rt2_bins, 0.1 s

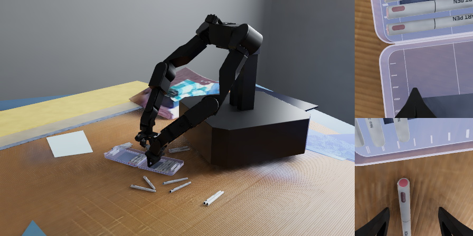R 429 -115 23, -1 -1 -100, 58 -81 0, 57. L 483 96 15, 30 -31 -90, -79 -61 -6, 0. Camera 908 1682 881, -32 -88 -34, -94 35 0

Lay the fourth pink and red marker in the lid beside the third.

0 124 124 127 130 125 127 102 128 128 128 128 128 128 255
